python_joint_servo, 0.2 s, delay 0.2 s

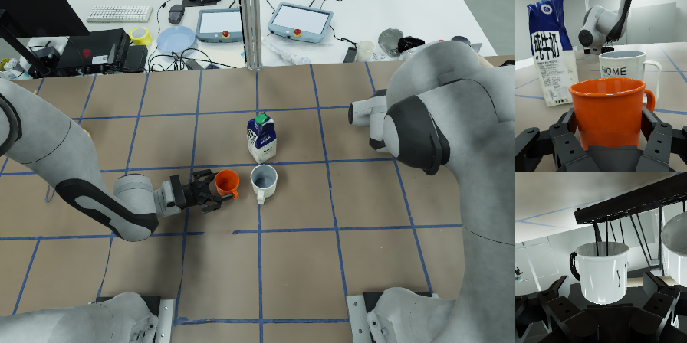R joints 16 55 -21 -100 -79 107 -63, 597 -642 105, 2 -100 -5, 98 1 19, 85. L joints 9 40 -13 -145 -112 106 146, 381 105 49, 31 -94 -16, -95 -31 -6, 67. Camera 98 -24 780, 41 3 -91, -2 -100 -4
right.servo_j([0.283, 0.961, -0.374, -1.749, -1.373, 1.866, -1.094])
right.gripper.move(0.085)
left.servo_j([0.151, 0.703, -0.230, -2.530, -1.954, 1.844, 2.545])
left.gripper.move(0.067)

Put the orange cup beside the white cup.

right.servo_j([0.276, 0.972, -0.377, -1.738, -1.372, 1.868, -1.094])
left.servo_j([0.149, 0.715, -0.227, -2.525, -1.953, 1.845, 2.547])
left.gripper.move(0.045)
